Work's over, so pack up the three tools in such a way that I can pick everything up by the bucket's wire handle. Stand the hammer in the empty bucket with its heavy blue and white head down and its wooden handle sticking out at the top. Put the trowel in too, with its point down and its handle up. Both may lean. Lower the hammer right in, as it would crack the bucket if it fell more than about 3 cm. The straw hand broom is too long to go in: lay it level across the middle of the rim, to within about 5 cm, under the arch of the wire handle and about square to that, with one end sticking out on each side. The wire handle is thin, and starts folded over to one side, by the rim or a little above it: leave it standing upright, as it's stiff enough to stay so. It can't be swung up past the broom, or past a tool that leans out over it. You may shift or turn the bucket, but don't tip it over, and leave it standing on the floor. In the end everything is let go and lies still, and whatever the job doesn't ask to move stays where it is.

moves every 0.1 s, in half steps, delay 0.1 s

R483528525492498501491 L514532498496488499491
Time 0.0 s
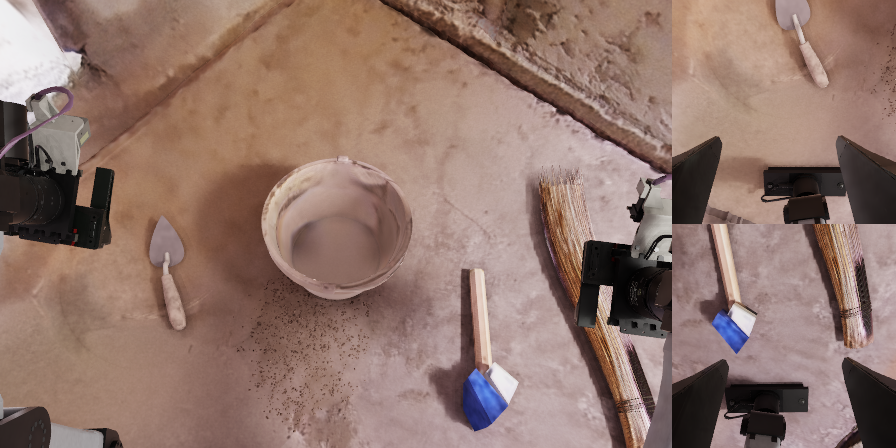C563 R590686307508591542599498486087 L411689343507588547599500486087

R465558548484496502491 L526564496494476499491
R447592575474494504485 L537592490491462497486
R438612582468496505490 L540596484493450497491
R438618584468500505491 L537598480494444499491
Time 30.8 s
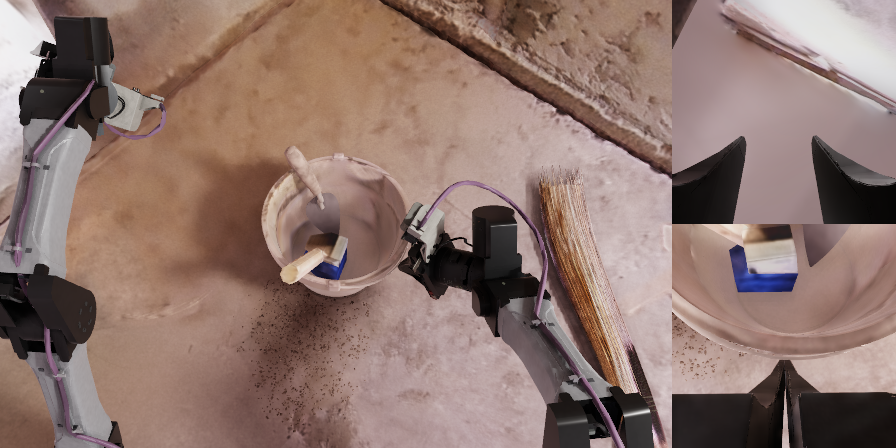C563 R530733345426551544551500586000 L388681406443556561470555422050

R483502480499494504500
R483502482499494504500
R483502480499494504500
R485500482497494505500
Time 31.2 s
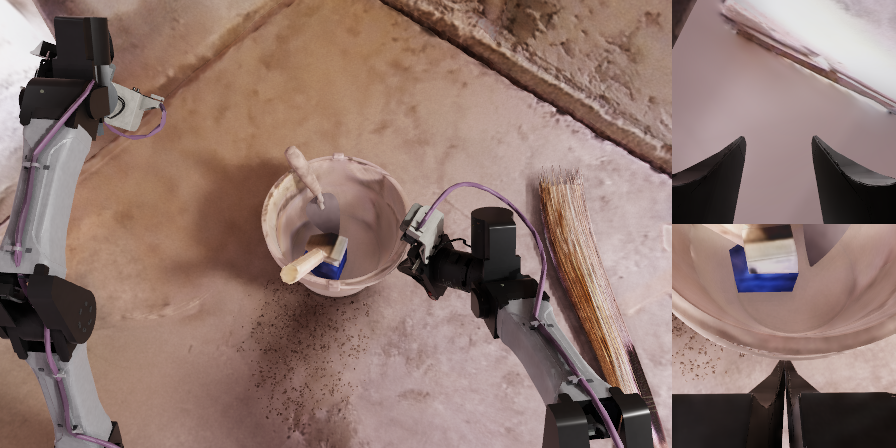C563 R529733344426551544551500586000 L388681406443556561470555422050

R488498486497496505500
R490496489499496504500
R490496489
R495496495
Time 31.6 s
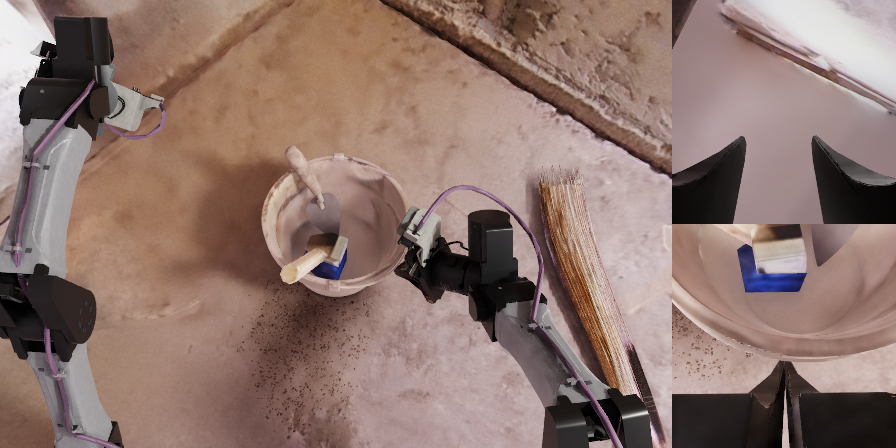C563 R528734343425551543550501587000 L388681406443556561470555422050

R498496498
R498496498
R498496500
hold
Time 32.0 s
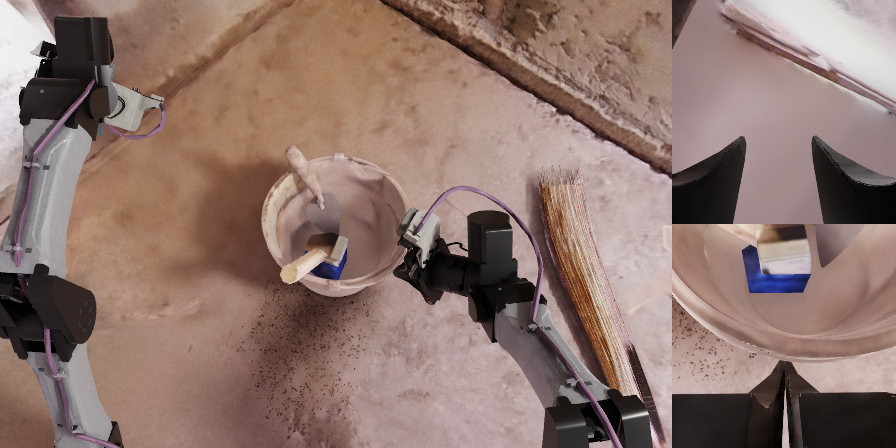C563 R528734343425550542550502587000 L388681406443556561470555422050

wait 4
R500494502
R502492502
R504486501
R504480501
R507476503
R509474509
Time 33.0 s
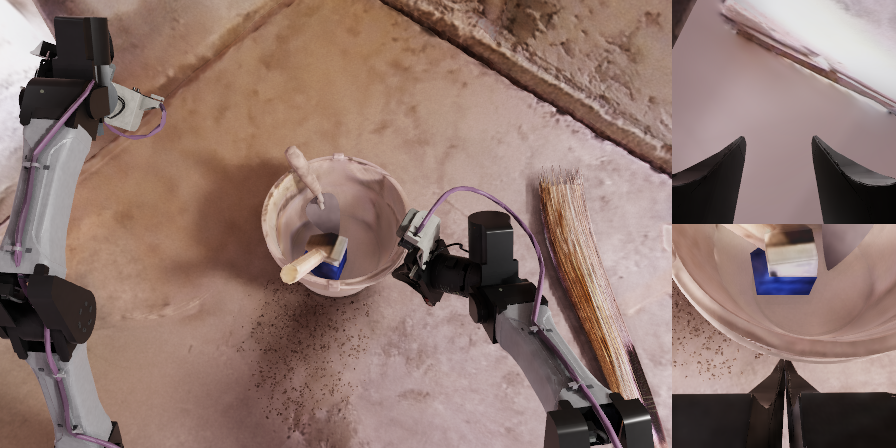C563 R527732341423549540548503588000 L388681406443556561470555422050

R512472514503504495500
R515470518503506495500
R515468520505506495500
R513466522507506495500
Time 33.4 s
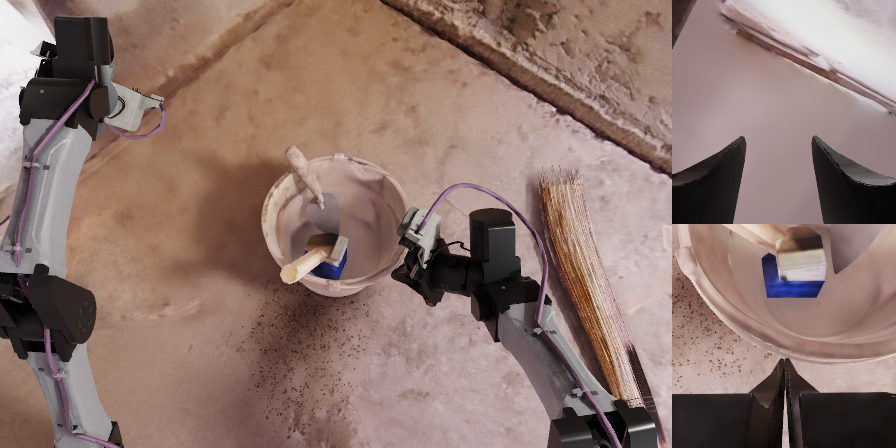C563 R527729340422550538547505588000 L388681406443556561470555422050

R513464522507506495500
R513462522507506495500
R511462523505506495500
R513472520503508493500
